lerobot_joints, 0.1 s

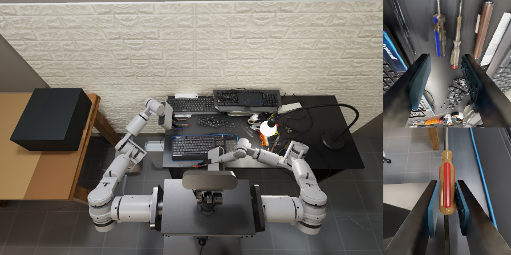R joints -43 75 15 -89 66 51 -25, 313 10 22, 3 68 -73, 100 -5 -1, 15. L joints -143 -91 133 -58 -46 81 -124, 596 172 84, 13 -38 -92, 99 -2 15, 34. Camera -113 38 1283, 49 2 -87, 1 -100 -2
{"right_j1.pos": -42.9, "right_j2.pos": 75.1, "right_j3.pos": 14.8, "right_j4.pos": -89.4, "right_j5.pos": 65.9, "right_j6.pos": 50.6, "right_j7.pos": -24.8, "right_grip.pos": 16, "left_j1.pos": -142.9, "left_j2.pos": -91.4, "left_j3.pos": 133.3, "left_j4.pos": -57.9, "left_j5.pos": -46.0, "left_j6.pos": 80.5, "left_j7.pos": -124.4, "left_grip.pos": 36}

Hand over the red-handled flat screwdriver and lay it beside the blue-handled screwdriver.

{"right_j1.pos": -40.6, "right_j2.pos": 72.0, "right_j3.pos": 15.6, "right_j4.pos": -94.7, "right_j5.pos": 66.1, "right_j6.pos": 52.3, "right_j7.pos": -21.0, "right_grip.pos": 0, "left_j1.pos": -143.6, "left_j2.pos": -91.0, "left_j3.pos": 135.0, "left_j4.pos": -63.8, "left_j5.pos": -46.4, "left_j6.pos": 84.4, "left_j7.pos": -124.8, "left_grip.pos": 43}
